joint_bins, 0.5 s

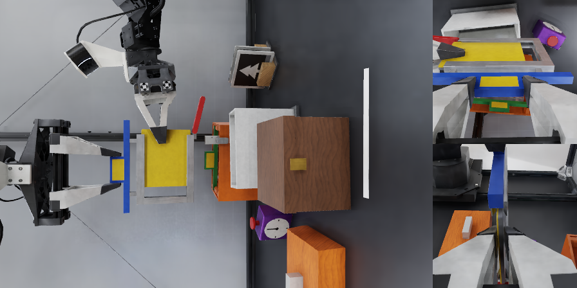R joints -34 5 36 -50 -44 32, 173 0 228, 1 99 -13, 100 -1 5, 4. L joints 22 19 -36 1 106 112, 166 52 303, 1 1 -100, 1 100 1, 40. Camera -297 11 227, 98 1 -17, -17 0 -98

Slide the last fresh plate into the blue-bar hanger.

132 135 119 132 132 127 0 128 128 128 128 128 128 0
